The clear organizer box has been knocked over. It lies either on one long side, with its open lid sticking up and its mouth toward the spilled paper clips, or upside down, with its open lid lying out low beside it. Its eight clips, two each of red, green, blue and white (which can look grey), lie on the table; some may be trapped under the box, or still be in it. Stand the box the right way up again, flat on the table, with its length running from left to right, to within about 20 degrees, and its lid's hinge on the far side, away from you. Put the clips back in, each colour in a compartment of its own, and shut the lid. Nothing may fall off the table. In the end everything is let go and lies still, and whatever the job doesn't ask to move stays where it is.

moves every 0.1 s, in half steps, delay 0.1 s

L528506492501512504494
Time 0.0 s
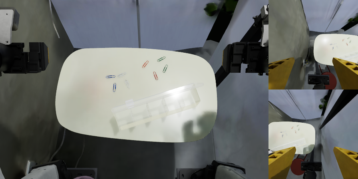C571 R562640318498588548600502500094 L426638320500586551600500501094

L555514482503522507494
L571514477506528510500
L572504473512528511493
L572504473512528511493
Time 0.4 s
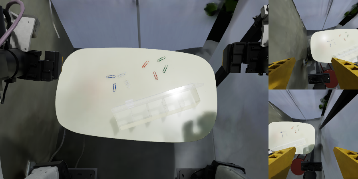C571 R562640318498588548600502500094 L436642318504587549599502487087

L567508474510526510500
L567510476508526510493
L567510476510526510493
L565508478510524510500
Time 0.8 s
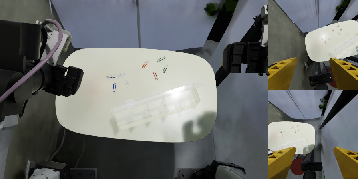C571 R562640318498588548600502500094 L451645313510586550593509465077

L565508478510522510494
L565508478510522510494
L562508479510520509500
L562508481510522509493
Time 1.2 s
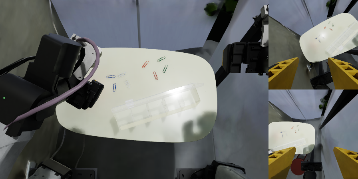C571 R562640318498588548600502500094 L464648308514586549584516448071

L564508480511522507493
L564510482511522507500
L566512482510522509493
L570516483508524510493
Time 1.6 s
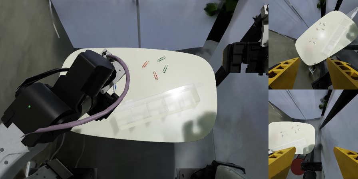C571 R562640318498588548600502500094 L475650304519585550575521437063

L569518485508522510500
L569520487508524510492
L571520486508526510492
L566520489506524510500
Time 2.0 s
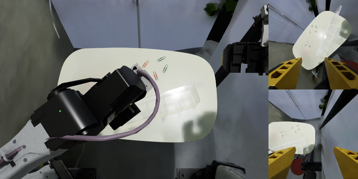C571 R562640318498588548600502500094 L488653300523584549562526426053

L566526491508528510494
L565528494508530510494
L557528495507530512500
L540532505507526512494
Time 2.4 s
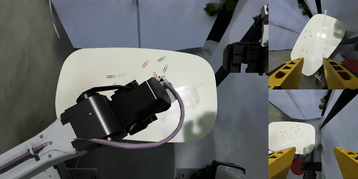C571 R562640318498588548600502500094 L501659298527585546547531417046

L526532512506522510494
L517530514504520507500
L514526511503518507500
L512522509501516504500
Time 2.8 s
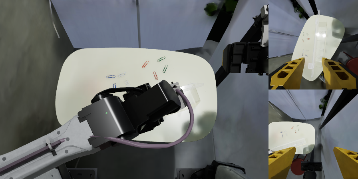C571 R562640318498588548600502500094 L504663299528584546538534414041

L510520510501512504500
L510518510501510502500
L508518510500510502500
L508518510500510502500
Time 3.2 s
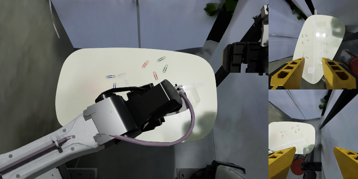C571 R562640318498588548600502500094 L506665300529584545532536412041

L506514510500508502500
L504510507
L503506505
L503504505
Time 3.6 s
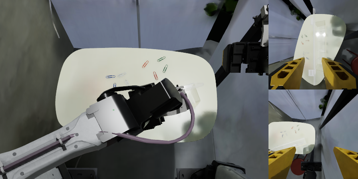C571 R562640318498588548600502500094 L506667301529585545528537412041

L503504505
L501504502
hold
hold
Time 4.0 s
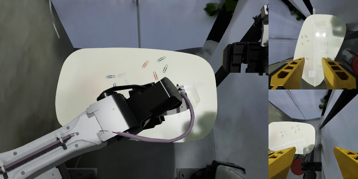C571 R562640318498588548600502500094 L507668301529585544528537411041

hold
hold
L511524513500498500500
L521548523500496500500
L520566527
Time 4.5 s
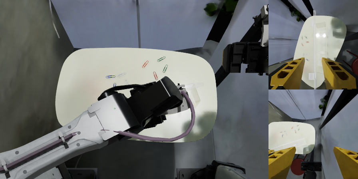C571 R562640318498588548600502500094 L509670304531584545529537412041

L516568526
L509538516
L501516506
L500498500
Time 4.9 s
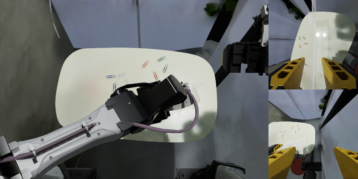C571 R562640318498588548600502500094 L511679307528585545529537412041

L500494500
L500494500500500498460
L500494500500500498460
L500494500500500498484
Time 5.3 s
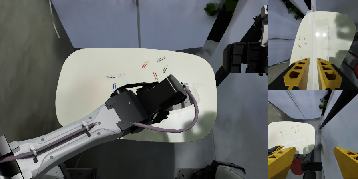C571 R562640318498588548600502500094 L511679307529585544529536411009

L500494500
L500494500
L500494500
L501480496514498503499
L502464490525498508499
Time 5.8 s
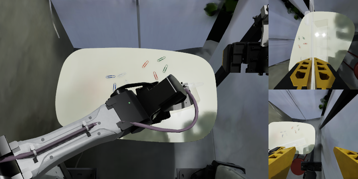C571 R562640318498588548600502500094 L511679307529585544529536411002

L502462490538498513499
L499460494546498513499
L494468501551494512499
L490472506555492513499
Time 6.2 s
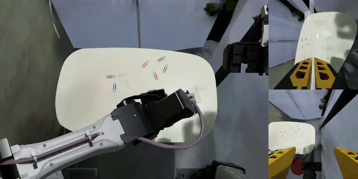C571 R562640318498588548600502500094 L513677304525580555524550417002

L488478506556492515499
L487480505556492517499
L486484507558492517499
L488488507558494517499
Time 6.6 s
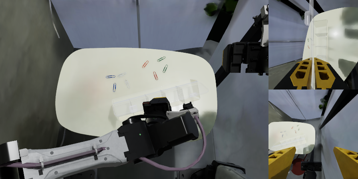C571 R562640318498588548600502500094 L514678303522566572521569430002

L487496505555492521499
L483502502550492524499
L485504503542492522499
L485500501539492519499
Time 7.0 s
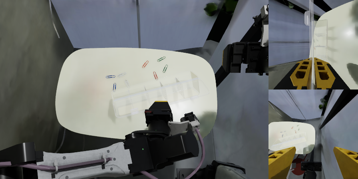C571 R562640318498588548600502500094 L514680302519548586516585449002

L488498499535492516499
L491500496533494516499
L489502495531494515499
L489500495527494515499
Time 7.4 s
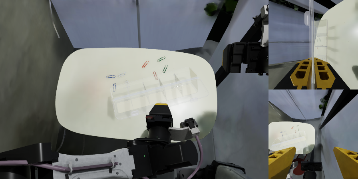C571 R562640318498588548600502500094 L514682302517537591514591460002

L488496497522492513499
L488492499516492512499
L492490498513494507499
L494488499511494505499
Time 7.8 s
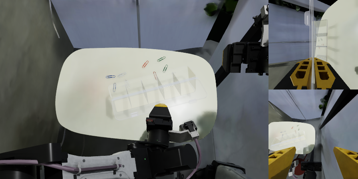C571 R562640318498588548600502500094 L514683302515534593510593465002

L495490497511494505499
L494492499510496502499
L496492499506496501499
L496494501
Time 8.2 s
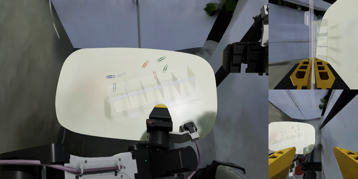C571 R562640318498588548600502500094 L513682302513530595509595469002

hold
hold
hold
hold
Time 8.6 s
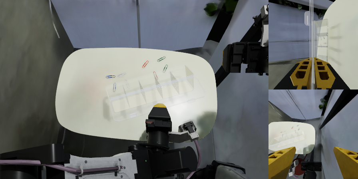C571 R562640318498588548600502500094 L512681302512529595508595470002

hold
L504498499
L504498499
L504498499
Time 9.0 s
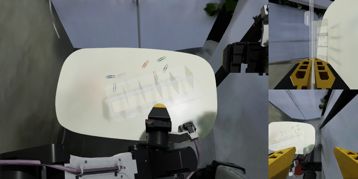C571 R562640318498588548600502500094 L512682302512529595508595470002

L504498501
L504498501
L508504492
L510512484
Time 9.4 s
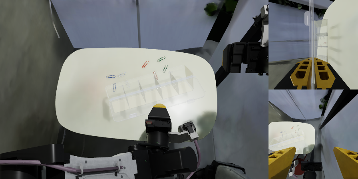C571 R562640318498588548600502500094 L512682302512529595508595469002

L512518474
L511518472499498496499
L511512470492496490499
L511512470485498486499
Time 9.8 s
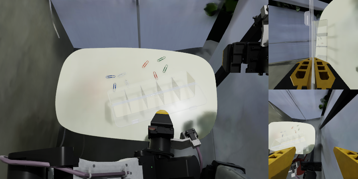C571 R562640318498588548600502500094 L514685296512531594505594468002

L512512476485498484499
L513518478481498485499
L511520480478500487499
L511524480478500489499
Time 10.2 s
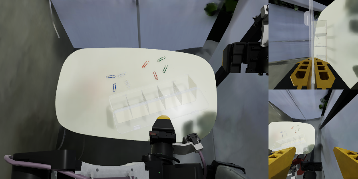C571 R562640318498588548600502500094 L515685294512536593510592463002

L508524481479502491499
L508526481477502493499
L508530481475502494499
L508532481473502492499
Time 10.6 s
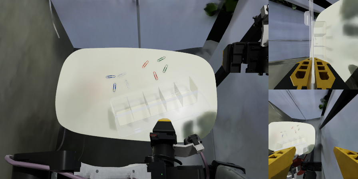C571 R562640318498588548600502500094 L516686291513542590515589456002

L506532485477502495498
L503528488482502496498
L502520492488502497528
L499516494490502500528
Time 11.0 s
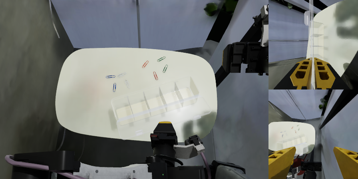C571 R562640318498588548600502500094 L517688290515547587517586451007

L499514496492500500518
L499514496492500500500
L499510498
L498508500
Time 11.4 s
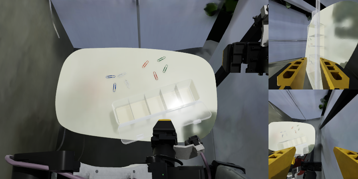C571 R562640318498588548600502500094 L517689290515549586517584449029

L498506500
L498504500
hold
hold
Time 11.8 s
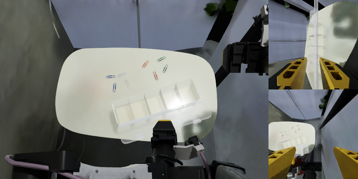C571 R562640318498588548600502500094 L517689289516550585517583447029

hold
L496486474
L491472449
L501468453502500492500
L510436467491498484500
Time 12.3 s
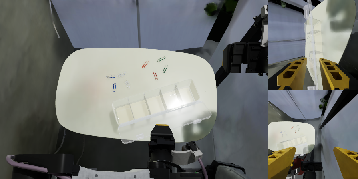C571 R562640318498588548600502500094 L515688283514553584510583446029

L502406482480496489500
L490406508466496488500
L478422532458498484500
L471456538465500492500
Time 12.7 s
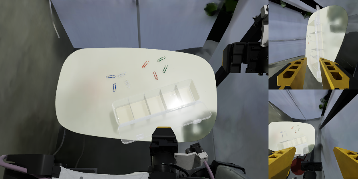C571 R562640318498588548600502500094 L513675284513563577516575436029

L461486542467506503500
L461502544466510505500
L450504556464510504500
L465504537473512502500
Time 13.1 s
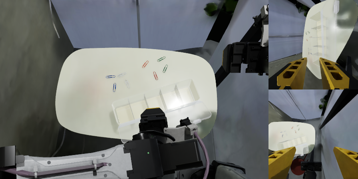C571 R562640318498588548600502500094 L507674293510574567517565426029

L463512535472516504500
L460518540470516505500
L449516554468514505500
L466510533475516500500
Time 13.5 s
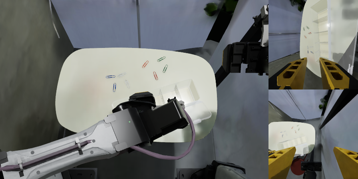C571 R562640318498588548600502500094 L499675302508583555517553417029

L470504532474518498500
L466502539472516498500
L458500556469514499500
L476502540476516499500
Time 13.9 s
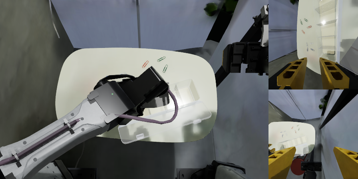C571 R562640318498588548600502500094 L491677310506590542516541410029

L479508538474518498500
L474506543472516498500
L463506561470512497500
L478504544476514497500
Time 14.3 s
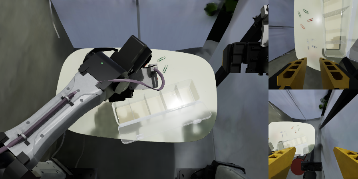C571 R562640318498588548600502500094 L482679320504597526515525404029

L480512543477516495496
L475518546475516494500
L464526559472512496500
L476520544481512496500
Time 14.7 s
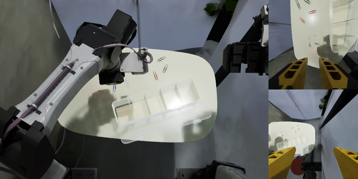C571 R562640318498588548600502500094 L477681327503599513514513402026

L491536531487512495500
L499552520491512494500
L496570519489508493500
L494562515489506495500
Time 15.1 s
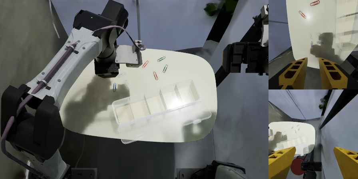C571 R562640318498588548600502500094 L475689335504600506511506401026

L492564500486506497500
L496558499491506496500
L497556497493506496500
L496552493491504496500
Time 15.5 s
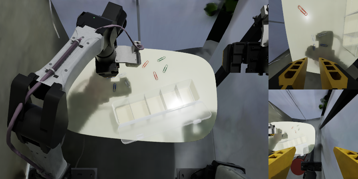C571 R562640318498588548600502500094 L474696336504600503510503401026

L496546491491504496500
L496540491493504496500
L496536493493504496500
L496534493493504496500
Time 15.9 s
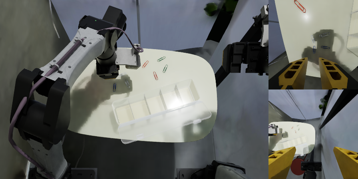C571 R562640318498588548600502500094 L474701337504600502510502401026

L496536493493504496500
L496536491493504496500
L496530491493504496500
L496524489495504497500
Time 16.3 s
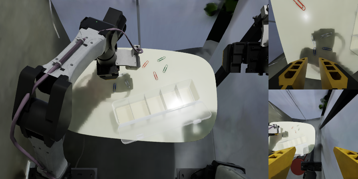C571 R562640318498588548600502500094 L473704337503600501510501400026

L496520491495502497500
L496516489495502497500
L498516489495502497500
L498516489495502497500
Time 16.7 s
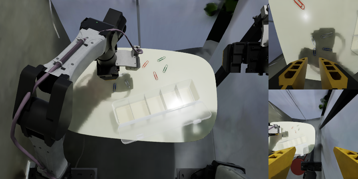C571 R562640318498588548600502500094 L473705337503600501510500400026

L497512493
L499508496
L500504498
hold
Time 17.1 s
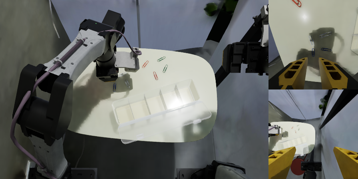C571 R562640318498588548600502500094 L473706336505600499509498400026

hold
hold
hold
L494526501
L489550502
